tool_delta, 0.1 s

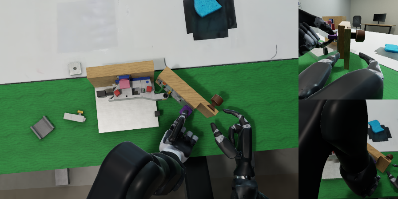R 189 1127 94, -75 0 66, 66 -2 75, 40, tips 6 91 174, 8 149 188, -6 94 121, -25 98 124, -43 98 120. L 96 1107 112, 39 4 92, -9 100 -1, 10, tips 5 121 161, 5 157 166, 14 113 108, 34 116 106, 51 119 104. Camera 1218, 0 99 13, 100 0 0

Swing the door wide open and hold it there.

R498498503498501502498t500501500i500500500l500500500 L500500500500500500490t500500500
